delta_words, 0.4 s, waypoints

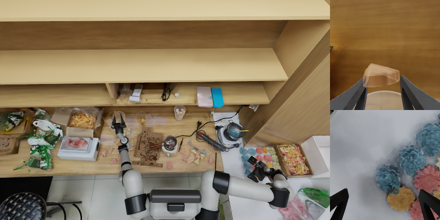R 594 1264 349, -24 94 23, 71 1 71, 89. L -329 1176 726, -16 -35 92, 99 1 17, 41. Camera 1346, 1 83 55, 100 -1 0

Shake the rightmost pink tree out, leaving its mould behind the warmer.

R away 1 tipaway 0 L right 3 up 7 away 3 tipaway 1 close 4
